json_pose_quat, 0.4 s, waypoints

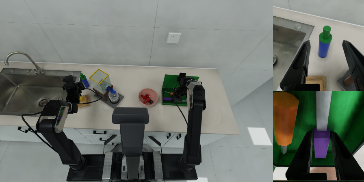R 424 -301 20, 3 26 -96, -100 8 -1, 23. L 447 376 225, 93 23 -28, 26 -96 5, 49. Camera -95 -14 981, 52 -1 -85, 0 -100 1
{"right": {"position": [0.424, -0.301, 0.020], "rotation": [0.100, -0.672, 0.729, 0.088], "gripper": 0.023}, "left": {"position": [0.447, 0.376, 0.225], "rotation": [0.059, -0.791, -0.119, -0.598], "gripper": 0.049}}

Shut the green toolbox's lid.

{"right": {"position": [0.422, -0.301, 0.018], "rotation": [0.097, -0.671, 0.729, 0.091], "gripper": 0.037}, "left": {"position": [0.486, 0.377, 0.197], "rotation": [0.078, -0.793, -0.120, -0.592], "gripper": 0.050}}
